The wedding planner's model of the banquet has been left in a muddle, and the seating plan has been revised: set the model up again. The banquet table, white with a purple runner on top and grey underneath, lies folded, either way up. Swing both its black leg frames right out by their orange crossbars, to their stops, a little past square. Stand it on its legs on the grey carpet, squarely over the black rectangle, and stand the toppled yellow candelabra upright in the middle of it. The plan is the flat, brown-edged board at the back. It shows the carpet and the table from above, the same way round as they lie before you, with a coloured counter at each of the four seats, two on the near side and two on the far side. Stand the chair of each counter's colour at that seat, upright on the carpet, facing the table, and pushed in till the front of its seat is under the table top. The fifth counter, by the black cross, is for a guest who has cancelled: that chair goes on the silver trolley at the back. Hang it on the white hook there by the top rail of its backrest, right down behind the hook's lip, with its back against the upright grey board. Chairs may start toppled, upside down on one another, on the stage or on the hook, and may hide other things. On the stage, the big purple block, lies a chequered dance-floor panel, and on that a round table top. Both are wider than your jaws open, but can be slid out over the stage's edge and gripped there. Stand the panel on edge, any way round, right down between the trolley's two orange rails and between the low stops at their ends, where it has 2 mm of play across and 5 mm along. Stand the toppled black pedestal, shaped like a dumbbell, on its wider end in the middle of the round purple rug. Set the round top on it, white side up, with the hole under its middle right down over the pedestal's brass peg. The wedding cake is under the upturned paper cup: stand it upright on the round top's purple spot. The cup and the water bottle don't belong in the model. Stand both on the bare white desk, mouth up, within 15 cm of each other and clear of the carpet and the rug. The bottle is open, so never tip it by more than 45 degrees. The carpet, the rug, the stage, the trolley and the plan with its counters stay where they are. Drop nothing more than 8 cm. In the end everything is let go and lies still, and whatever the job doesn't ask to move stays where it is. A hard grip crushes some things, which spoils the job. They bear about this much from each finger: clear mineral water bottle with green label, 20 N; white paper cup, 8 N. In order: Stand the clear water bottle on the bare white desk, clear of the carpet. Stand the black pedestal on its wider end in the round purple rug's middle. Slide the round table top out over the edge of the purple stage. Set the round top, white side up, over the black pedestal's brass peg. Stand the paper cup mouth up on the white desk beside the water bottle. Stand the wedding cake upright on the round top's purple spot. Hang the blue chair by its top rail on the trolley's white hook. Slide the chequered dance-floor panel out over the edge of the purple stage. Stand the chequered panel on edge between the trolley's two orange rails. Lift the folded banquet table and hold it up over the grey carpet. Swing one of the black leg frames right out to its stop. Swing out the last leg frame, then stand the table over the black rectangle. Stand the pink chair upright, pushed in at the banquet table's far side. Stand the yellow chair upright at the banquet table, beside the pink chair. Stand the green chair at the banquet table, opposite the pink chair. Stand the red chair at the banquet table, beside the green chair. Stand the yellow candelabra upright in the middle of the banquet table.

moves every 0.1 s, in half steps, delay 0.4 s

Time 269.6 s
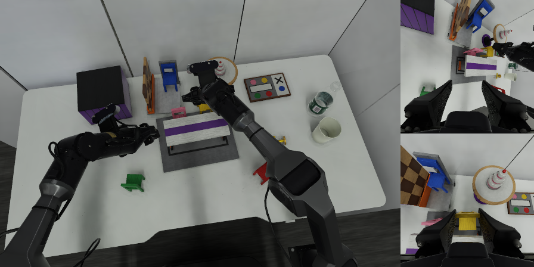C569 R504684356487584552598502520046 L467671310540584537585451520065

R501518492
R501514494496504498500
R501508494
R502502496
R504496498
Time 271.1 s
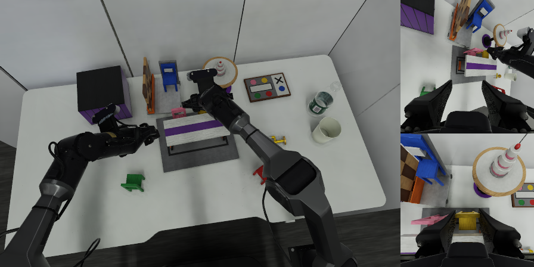C569 R504690353491587548599501517046 L467671310540584537585451520065

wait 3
R501504492504500500500
R502504484506500501500
R500506482508500503500
R500510486508500503500
R499514490506500503500
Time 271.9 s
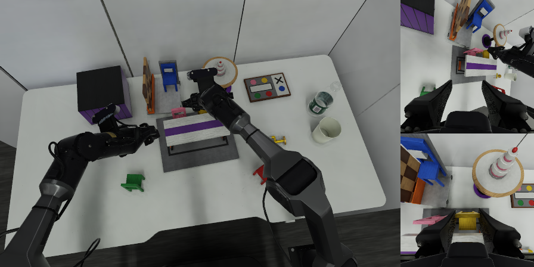C569 R504689353491587548599501517046 L467671310540584537585451520065

R501516492506500501500
R501518490
R501514494504500500500
R498508496
R498504498
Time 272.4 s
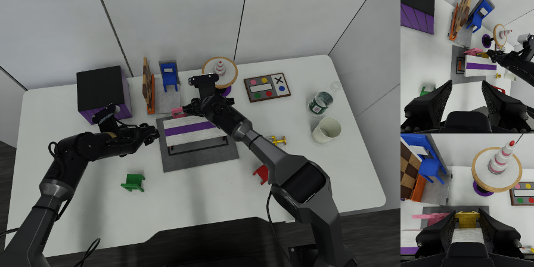C569 R505690350490585552599501516046 L467671310540584537585451520065

hold
R500504500
R500506500
R500504498
R500504500
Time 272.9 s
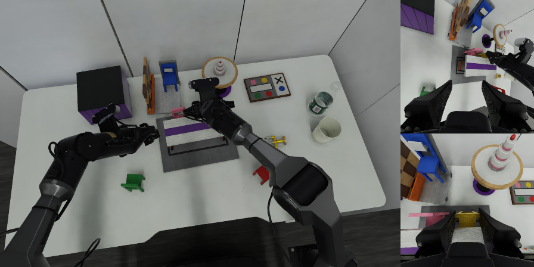C569 R505692349490584554599501516046 L467671310540584537585451520065

hold
hold
hold
R500500500500500500518
R500500500500500500518
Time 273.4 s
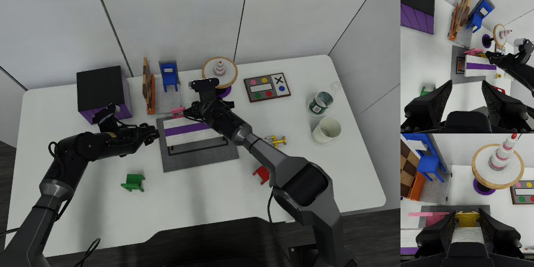C569 R505692349490584554599501516046 L467671310540584537585451520065

R500500500500500500511
hold
hold
hold
R504476486 L490510477499504510500
R507448471 L481522454500508518500
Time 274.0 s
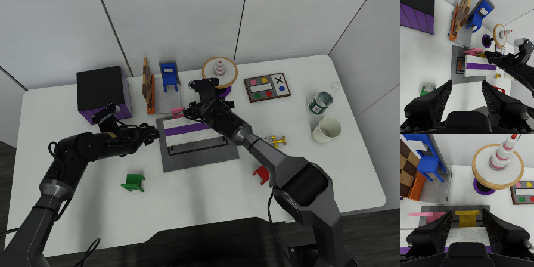C569 R505692349490584554599501516062 L467671310540584537585451520065

R507450471 L482522458500508518500
R504470478 L479520449500508520500
R503494488 L475518439500510522500
R505508490 L473516433500510522500
R521498488496502500500 L471516430499508524500
R536484484500504504500 L470516426499508524500
R542476484501504506500 L472514428498508522500
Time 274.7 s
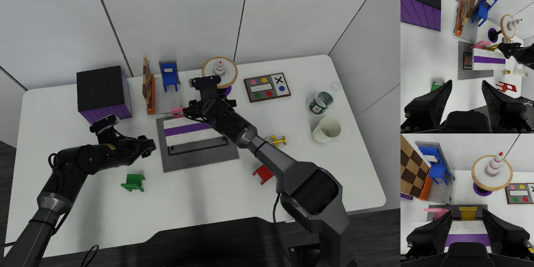C569 R505684346489582556599502516062 L464674303534587535590459517065

R559474496505508511500 L469518430498508522500
R576478504508510515500 L470522428497508524500
R582484505508510517500 L470524428497508524500
R586484507510510517500 L474536447497510526500
R584482507510510517500 L480548466495510526500
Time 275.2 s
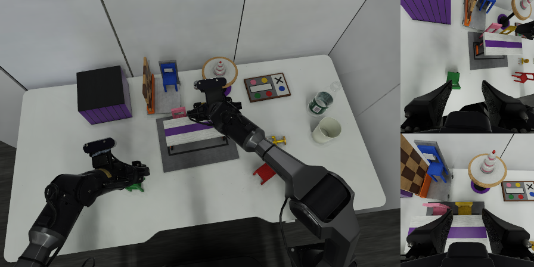C569 R509682343488582556599503516062 L457677287520592534597476509065

R578482507508510517500 L484552480497508526500
R554488504507506513500 L489536491500504518500
R544490503505504511500 L495536506499502512500
R540492502505504509500 L500538514497502508500
R540492502505504509500 L502540516497502506500
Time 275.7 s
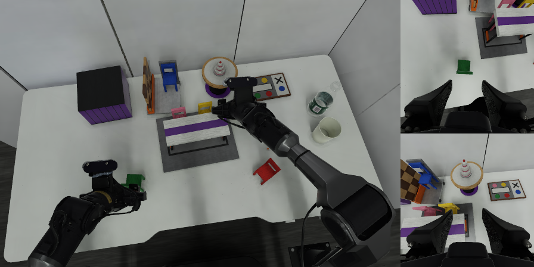C569 R526677344484577562599513510062 L451684275507595532600492501065

R536494502503504506500 L502536514
R530496503503502506500 L503532510498500504500
R526496503 L501528508
R524496503502502504500 L501526508498500504500
R522496500 L501524506
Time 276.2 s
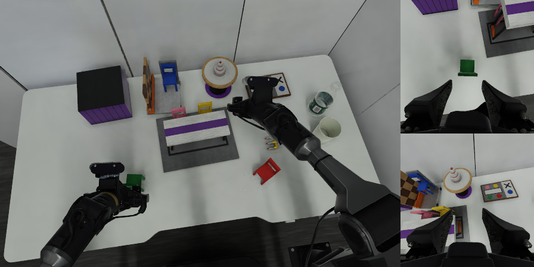C569 R535675345481573566598519507062 L450690276501595532600500499065

R522496500504502504500 L501524506497500506500
R520498500 L502522504
R514500502 L502518502
R508500501 L500512500
R504500500 L500510500
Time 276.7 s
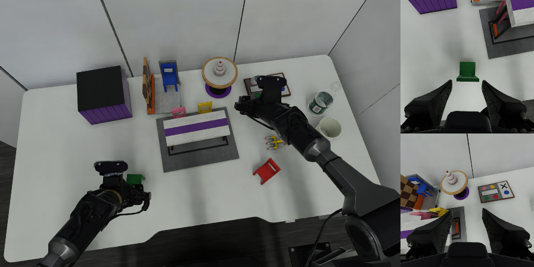C569 R539674345480571567597522506062 L450694278499595533600501498065

R506500501 L500510498
R506500501 L500510498
R504500500 L500508498
L500504500
hold
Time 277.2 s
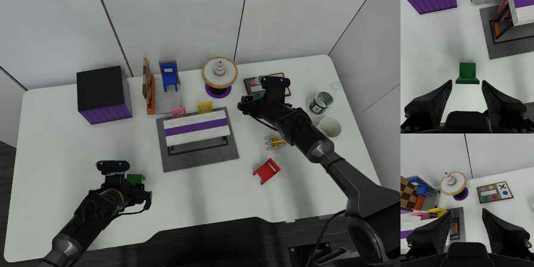C569 R541674345479570568597523506062 L450695279498595532600503498065

hold
hold
hold
L501518508
L500538516
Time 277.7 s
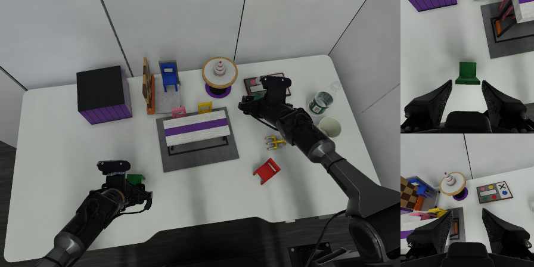C569 R541674345479570568597523506062 L450696279497595531600503498065

L500548518
L498548518
L498538516
L496532514
L495518510
L496510504
L496504502
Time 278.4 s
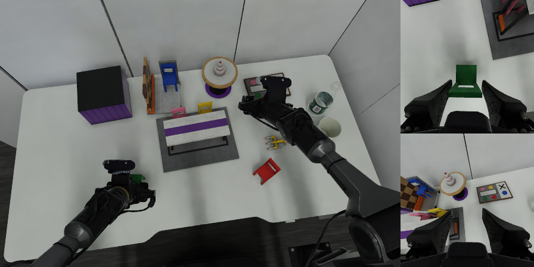C569 R541674345479570568597523506062 L451704281498595531600504497065

L494502499
L494500499
L494500499
L496500500500498500494
L498500500500498500494
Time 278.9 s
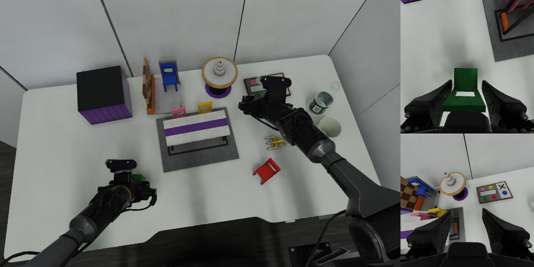C569 R541674345479570568597523506062 L451707283498595531600503497065

L498500500500498500488
L500500500500498500488
L500500500500500500488
L500500500500500500488
L500500500500500500488
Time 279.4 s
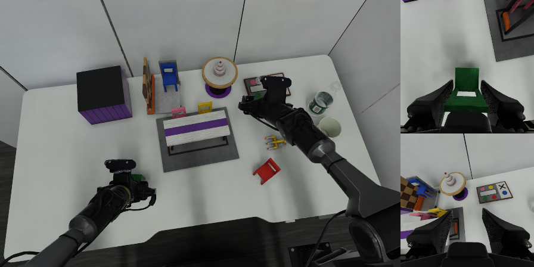C569 R541674345479570568597523506062 L450707283497595531600503498060

L500500500500500500488
L500500500500500500494
L500500500500500500494
L500486500500500500494
L500472500500500500504
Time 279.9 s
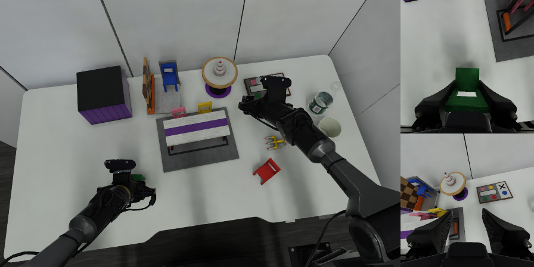C569 R541674345479570568597523506062 L450707283497595531600503498046

L500452500
L502434502
L504448504
L504468502
L504484502
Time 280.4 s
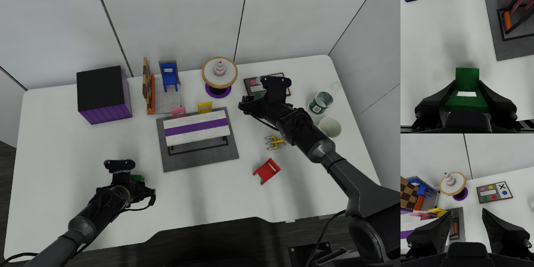C569 R541674345479570568597523506062 L450706282497595531600504498046

L504488502
L506486505
L504490504
L504494502
hold
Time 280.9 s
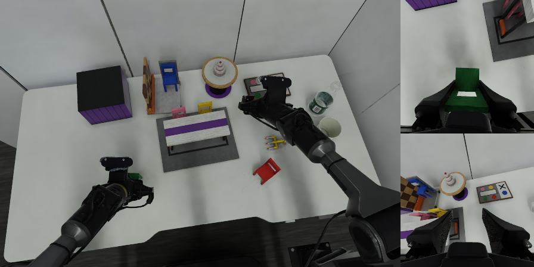C569 R541674345479570568597523506062 L449700282496595530600505498046

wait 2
L525494513500496500500
L551488526500492500500
L571496536498488498500
L574510538498488500500
L574520538498488502500
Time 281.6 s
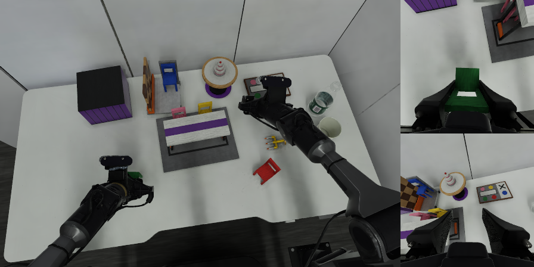C569 R541674345479570568597523506062 L450698283497595531600504499046

L551518526498492504500
L551518526498492504500
L557518528498490504500
L571520536498488502500
L550518526498492502500
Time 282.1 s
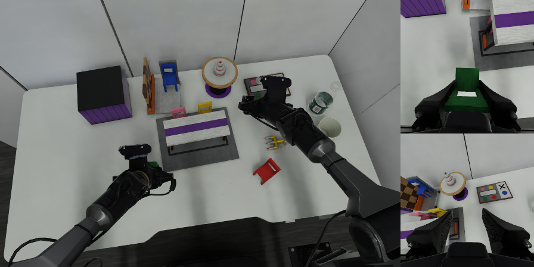C569 R541674345479570568597523506062 L465697291497595532600501506046

L550518526498492504500
L553518528498492504500
L559518531500490504500
L551518526500492504500
L536522524500494504500
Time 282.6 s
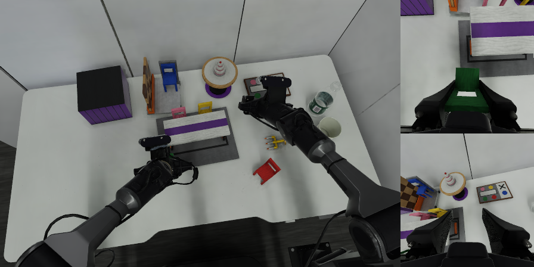C569 R541674345479570568597523506062 L477699297495595531599501512046

L521524524500496504500
L514524524500496504500
L510522519
L506520517
L504520515
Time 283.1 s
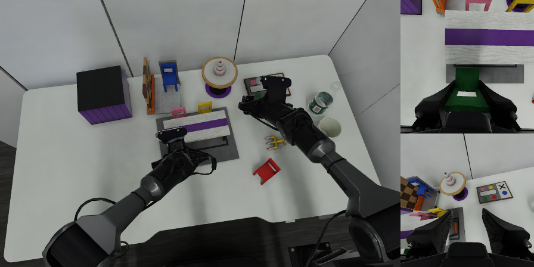C569 R541674345479570568597523506062 L488701303494595530598501518046

L504520515500498504500
L503520512
L501518512
L499514508
L495512506
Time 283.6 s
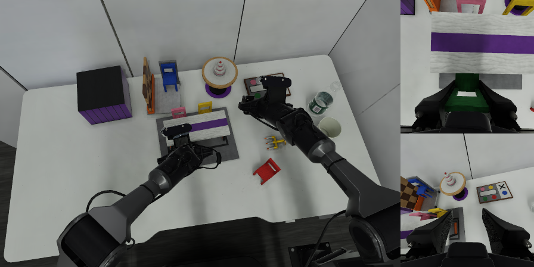C569 R541674345479570568597523506062 L491703307494595530598500519046

L494510503
L494510501
L494512501
L494512501
L496508502
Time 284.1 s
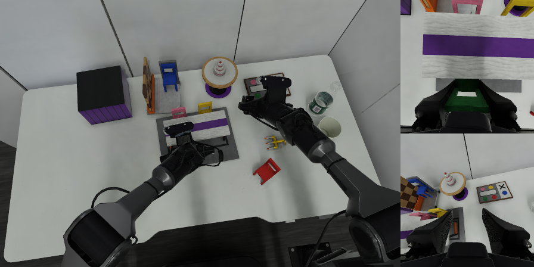C569 R541674345479570568597523506062 L492705309494595530598500520046

L496504502
hold
hold
hold
L500502498500498500532
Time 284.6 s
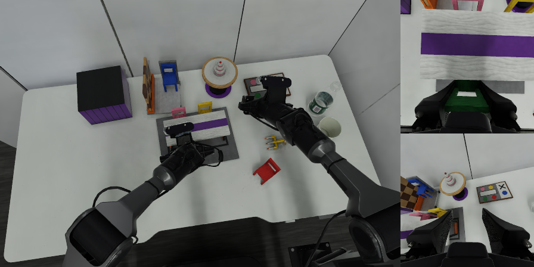C569 R541674345479570568597523506062 L492706309492595530598502520046

L500502498500498500532
L500502500500500500521
hold
hold
hold
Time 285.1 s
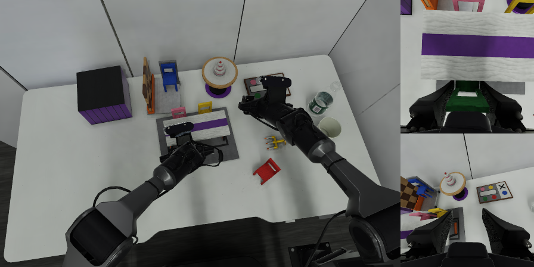C569 R541674345479570568597523506062 L492706309492595530598502520064

hold
R522480504500506500500 L504470486
R545462509500510498500 L507442477
R563446511500514498500 L506444479
R569436514500514498500 L509458487
R563438513500512498500 L509478493
R571430512500514496500 L511464475500510496500
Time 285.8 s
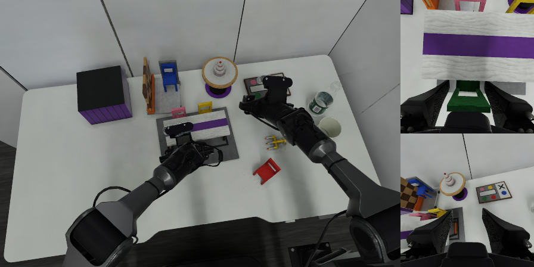C569 R542674345479570568597523505062 L491706309492595530598502521076

R583422513500516496500 L513442453500518496500
R583424513500516496500 L521438440500528496494
R577428512500516496500 L525448436498532498494
R563440509498512498500 L525462440498532498492
R561442509498512498500 L532474449498532498495
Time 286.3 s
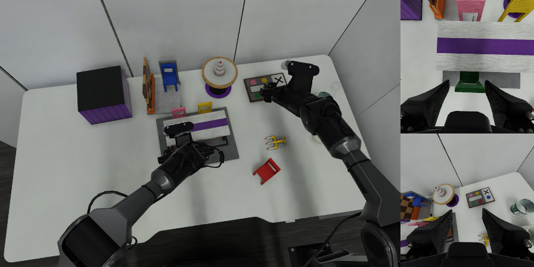C569 R557661348488570570597522494062 L491698306491595531598504518076

R565440509498512496500 L541480456498532498500
R561444509498512498500 L546482463500532498500
R542468507498508498500 L564488471500538498500
R518492504 L581490477500542496500
R504506504 L568492485501532494500
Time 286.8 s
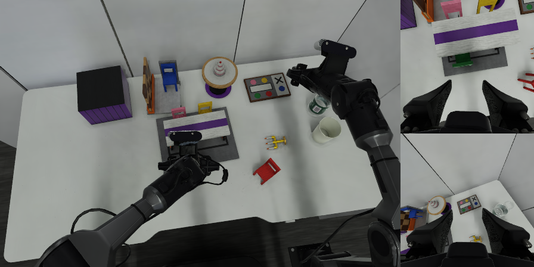C569 R571648351496570571596521484062 L494690296496595531600504500067

R500506504 L574502490500532496500
R500504504 L581506495500534496500
R500502504 L577504496500530496500
L581506495500532496500
L587506495500534496500
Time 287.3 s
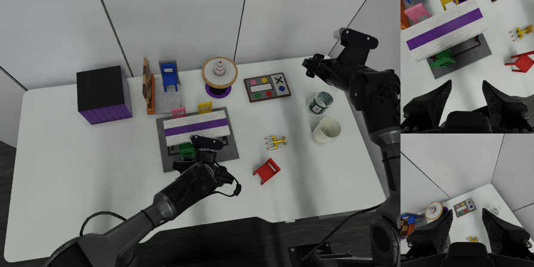C569 R579641352501570572596521479062 L506688291504595531596505474067

L577506494500530496500
L579506491500534498500
L584506489498538498500
L572502488498532498500
L568502483498532498500
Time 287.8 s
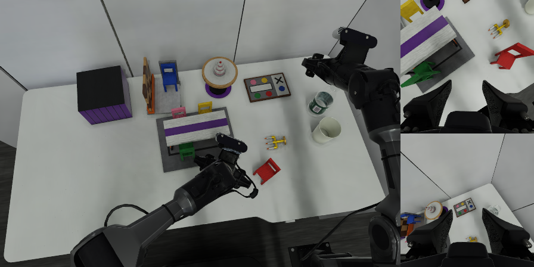C569 R579641352501570571596520479062 L520691292511595530589504454067

L564500483498530498500
L564498483500530498500
L546498483498522498500
L538502484498516498500
L534506488498514498500
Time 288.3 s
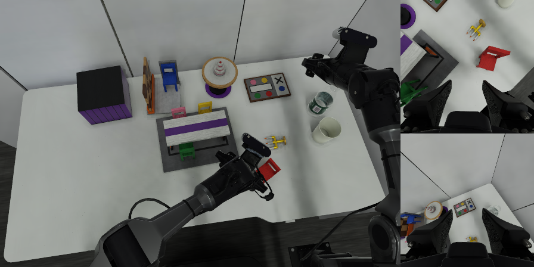C569 R579641352501570571596520479062 L534693292517595527576504436067

L531508489498514498500
L530506487498512498500
L528504487498510496500
L527502489498510496500
L527502489498510496500
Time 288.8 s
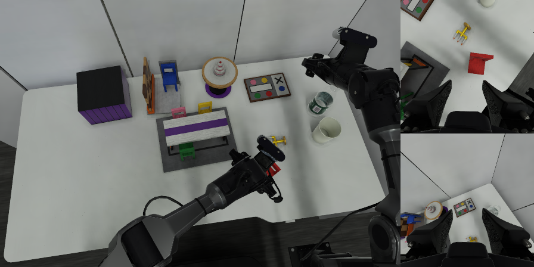C569 R579641352501570571596520479062 L541694291520595524568505427067

L527502489498510496500
L521500488498508496500
L515496488498504496500
L513494489
L511492491
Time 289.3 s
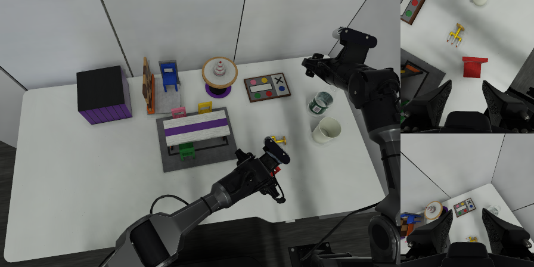C569 R579641352501570571596520479062 L544696291521595523563505422067

L511492491
L511492491
L511494493
L508494497
L504496498
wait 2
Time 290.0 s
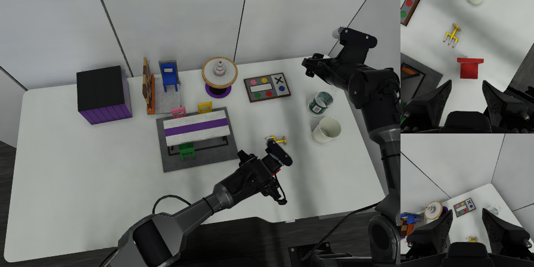C569 R579641352501570571596520479062 L546697290522595522561504420067

hold
L505518507
L511536511
L515548514
L514552516
L511542513
L509532513
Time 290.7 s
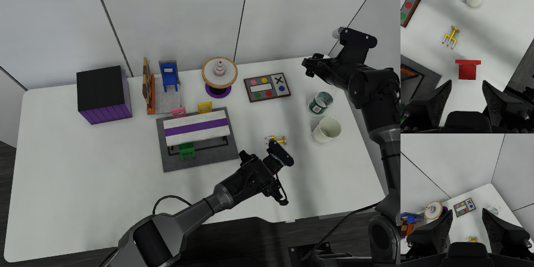C569 R579641352501570571596520479062 L547697290523595522560503420067

L505518511
L503508510
L501502508
L499500508
L497502508
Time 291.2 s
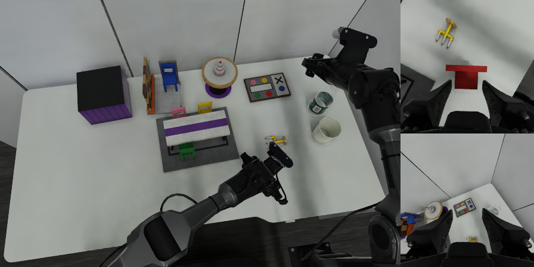C569 R579641352501570571596520479062 L550706291523595521560503420067

L497504508
L497502506500500500494
L498502504500500500494
L498500504500500500488
L498500502500500500488
L500500502500500500488
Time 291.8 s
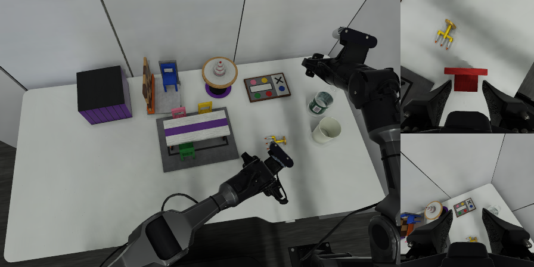C569 R579641352501570571596520479062 L550707291523595521560503420065

L500500500500500500488
L500500500500500500488
L500500500500500500488
L500500500500500500494
L500500500500500500494
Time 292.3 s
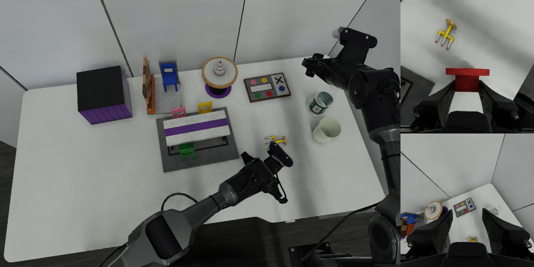C569 R579641352501570571596520479062 L550707292523595521560503420047

L500486500500500500494
L500472500500500500504
L498454498
L496442496
L494454495
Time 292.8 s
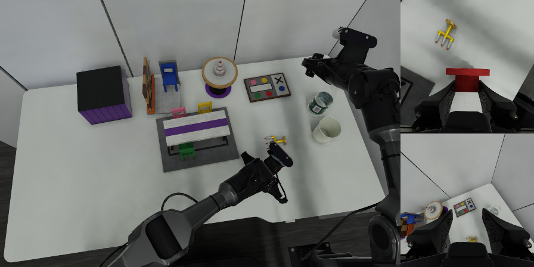C569 R579641352501570571596520479062 L550707292523595521560503420046

L496470496
L496482496
L496486496
L496488498
L498488498
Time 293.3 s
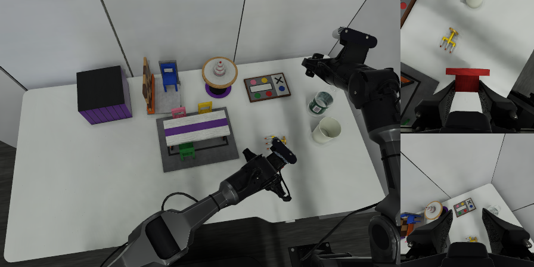C569 R579641352501570571596520479062 L550700292523595521560503420046

L498488498
L498490498
L500492498
hold
hold
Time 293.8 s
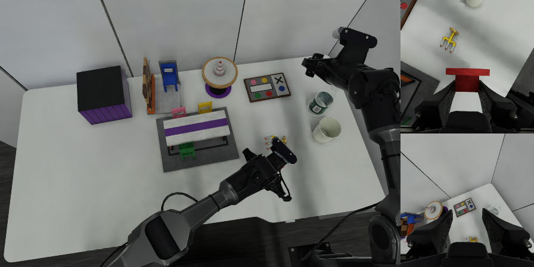C569 R579641352501570571596520479062 L550700292523595521560503420046

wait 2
L486488498502508500500
L472474497504518500500
R483508476502490498500 L459478491506530501500
R467516452506480497500 L451488493506536499500
R465516454506480497500 L462500494506528499500
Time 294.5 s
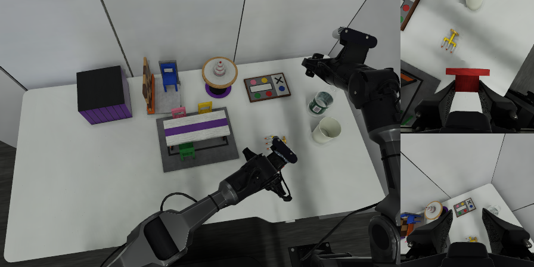C569 R579641352501570571596520479062 L550698292523595521560503420046

R462512447510476497500 L466506494506526499500
R456512439510474497500 L466506494506526499500
R453514430513472495500 L465506492506530499500
R450516428513470495500 L461506492506530499500
R450516426513470495500 L459506491506530499500
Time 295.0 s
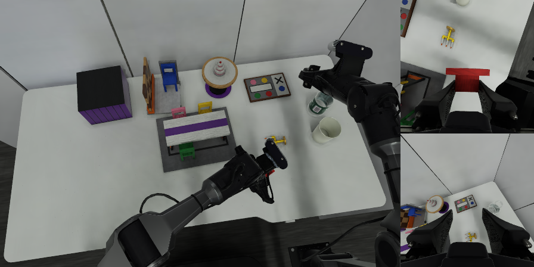C569 R576644346496570571597519486062 L541694290526595518543505410046

R454516428513470495500 L461506492506530499500
R454516427513470495500 L461506492506530499500
R452518426513470495500 L459506491506530499500
R454518427511470495500 L459506491506530499500
R454520427511470495500 L459506491506530499500
